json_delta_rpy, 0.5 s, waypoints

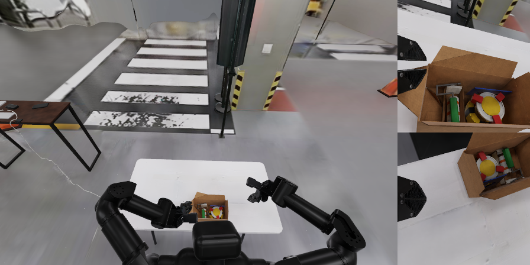R 402 -284 227, 10 29 -95, 95 -33 0, 0. L 371 108 185, 65 -37 -67, -75 -17 -64, 15. Camera -52 58 1299, 70 1 -71, 3 -100 2

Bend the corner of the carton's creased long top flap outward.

{"right": {"position": {"x": -0.1, "y": 0.3, "z": 0.0}}, "left": {"position": {"x": 39.7, "y": -14.6, "z": 7.1}, "rotation": {"roll": 2.9, "pitch": 18.6, "yaw": -2.6}, "grip": 0.07}}
